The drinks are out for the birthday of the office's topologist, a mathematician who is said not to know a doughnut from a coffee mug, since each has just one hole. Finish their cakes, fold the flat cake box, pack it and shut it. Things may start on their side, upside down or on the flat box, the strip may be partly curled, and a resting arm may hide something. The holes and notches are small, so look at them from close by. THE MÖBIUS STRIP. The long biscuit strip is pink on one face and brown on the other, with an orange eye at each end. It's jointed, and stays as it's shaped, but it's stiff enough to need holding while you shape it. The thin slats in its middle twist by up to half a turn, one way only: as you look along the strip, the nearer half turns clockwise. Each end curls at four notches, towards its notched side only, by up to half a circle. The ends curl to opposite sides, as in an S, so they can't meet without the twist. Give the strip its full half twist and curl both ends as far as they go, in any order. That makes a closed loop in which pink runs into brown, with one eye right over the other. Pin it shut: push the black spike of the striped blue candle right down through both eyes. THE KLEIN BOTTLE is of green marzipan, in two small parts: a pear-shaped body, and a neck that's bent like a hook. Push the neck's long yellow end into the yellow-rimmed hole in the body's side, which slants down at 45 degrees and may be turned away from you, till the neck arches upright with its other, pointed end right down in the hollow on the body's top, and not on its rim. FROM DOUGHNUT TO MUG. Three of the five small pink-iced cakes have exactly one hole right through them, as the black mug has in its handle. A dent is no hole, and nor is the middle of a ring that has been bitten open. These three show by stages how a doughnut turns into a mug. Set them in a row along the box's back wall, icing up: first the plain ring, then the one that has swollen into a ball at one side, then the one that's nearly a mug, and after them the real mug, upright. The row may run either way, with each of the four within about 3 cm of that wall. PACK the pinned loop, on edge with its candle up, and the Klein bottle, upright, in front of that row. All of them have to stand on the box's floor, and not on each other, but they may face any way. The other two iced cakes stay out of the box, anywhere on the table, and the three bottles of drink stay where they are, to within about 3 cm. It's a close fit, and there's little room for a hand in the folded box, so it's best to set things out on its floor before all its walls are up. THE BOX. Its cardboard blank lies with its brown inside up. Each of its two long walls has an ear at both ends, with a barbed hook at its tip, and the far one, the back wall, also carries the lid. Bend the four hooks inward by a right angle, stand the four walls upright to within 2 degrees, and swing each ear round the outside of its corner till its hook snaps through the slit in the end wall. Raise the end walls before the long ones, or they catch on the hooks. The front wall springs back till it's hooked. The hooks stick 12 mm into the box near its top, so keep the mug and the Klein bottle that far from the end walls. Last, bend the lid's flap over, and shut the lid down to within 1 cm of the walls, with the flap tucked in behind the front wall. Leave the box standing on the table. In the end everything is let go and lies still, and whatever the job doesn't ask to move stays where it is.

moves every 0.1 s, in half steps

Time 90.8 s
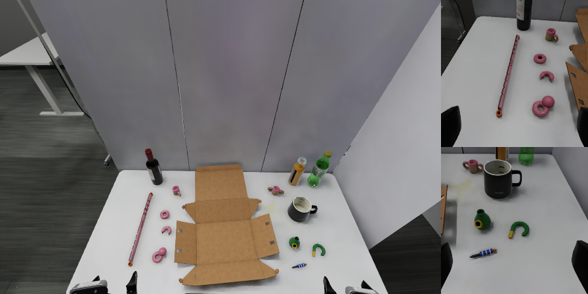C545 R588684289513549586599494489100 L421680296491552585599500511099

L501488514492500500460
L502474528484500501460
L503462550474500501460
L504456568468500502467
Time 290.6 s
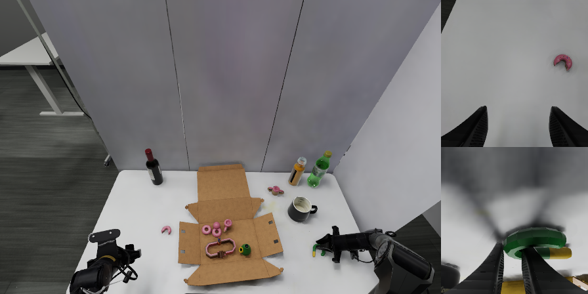C545 R602736334443579523464502407014 L417688317488580559598500520052

L498496502
L498496502
L500496502
L498496504
L498496502
L498496502
L500496504
L500496504
L498496502
L498496502
L498496502
L500496504
R500480500 L500496504
R498460500 L498496502
R494434504502498496500 L498496502
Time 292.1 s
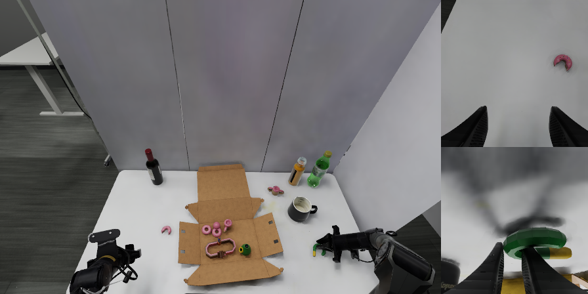C545 R602734334443579523465502406014 L417688317488580559598500520052

R490414509504496494500 L498496502
R475410519511488487500 L498496502
R459414526515482483500 L498496504
R444424531521476479500 L498496504
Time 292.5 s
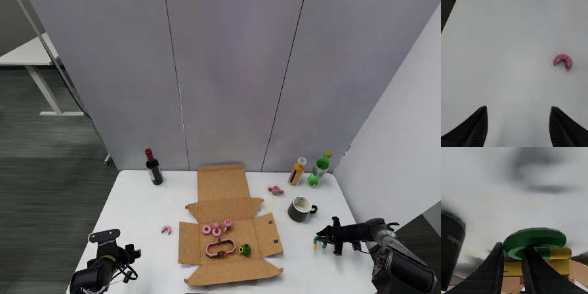C545 R597721337447581524472511404014 L417688317488580559598500520052

R438430534525474475500 L500496502
R434438536528474472500 L500496502
R436446536528476472500 L498496502
R457464522519484481500 L498496502
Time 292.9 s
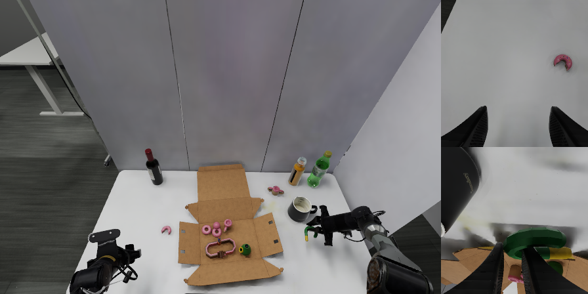C545 R586711343454584528491527404014 L417688317488580559598500520052

R455468521521484481500 L498496502
R447466523525482477500 L500496502
R435462528532480472500 L498496504
R434460530536480472500 L498496502
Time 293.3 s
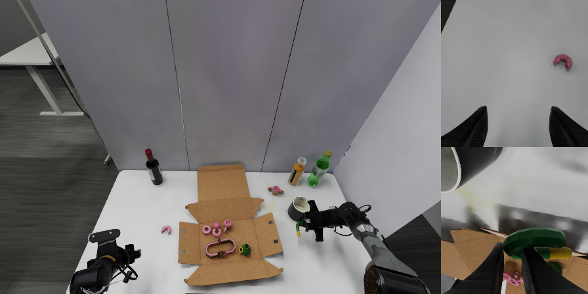C545 R576706346460585534506539408014 L417688317488580559598500520052

R433462526537480474500 L498496502
R433464524539480474500 L500496504
R433468520539480474500 L498496502
R435470518541480476500 L498496502
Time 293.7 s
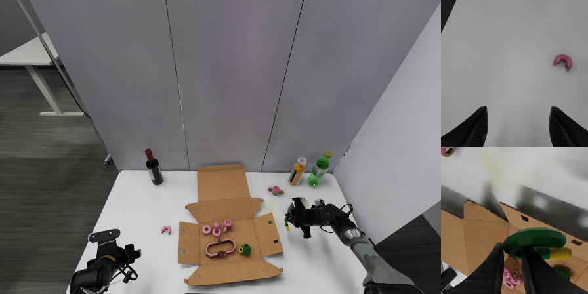C545 R564702349466583545524554419014 L417688317488580559598500520052

R435472514543480478500 L498496502
R435472512543480480500 L498496504
R432474508545478479500 L498496502
R432476504547476479500 L500496502
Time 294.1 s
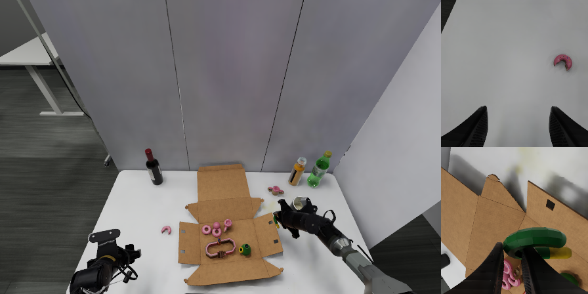C545 R552700350469576557541565436014 L417688317488580559598500520052

R432480498547476481500 L500496502
R430480494547476483500 L498496502
R429484488547474485500 L498496502
R427484484547472489500 L498496502
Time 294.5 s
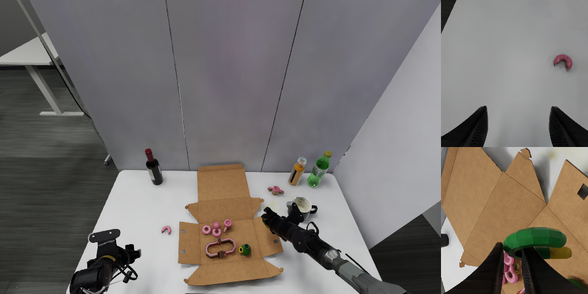C545 R540700347466565568556572459014 L417688317488580559598500520052

R425490476546470491500 L500496504
R422492470544470494500 L500496504
R447492479530480498500 L498496502
R450500475528478496500 L498496502
